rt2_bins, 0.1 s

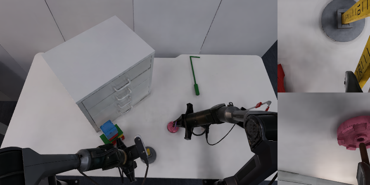R 275 -169 60, 11 59 -80, -98 19 1, 6. L 109 38 102, 11 -29 -95, -93 -36 0, 29. Camera -11 6 892, 48 0 -88, -1 -100 -1

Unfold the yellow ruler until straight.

0 128 128 128 128 128 128 255 128 128 127 116 124 128 177
